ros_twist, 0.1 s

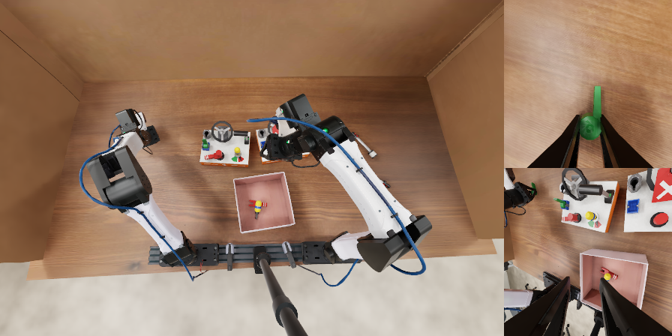R 284 -22 259, 13 49 -86, 10 -87 -48, 35. L 463 451 16, 46 19 -87, 39 -92 0, 22. Camera 31 33 899, 31 -1 -95, -2 -100 0

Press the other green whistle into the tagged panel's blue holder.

right_twist: {linear: {x: 0.003, y: 0.149, z: -0.003}, angular: {x: 0.22, y: 0.28, z: -0.03}}
right_gripper: {position: 0.035}
left_twist: {linear: {x: 0.000, y: 0.000, z: 0.000}, angular: {x: 0.00, y: 0.00, z: 0.00}}
left_gripper: {position: 0.000}
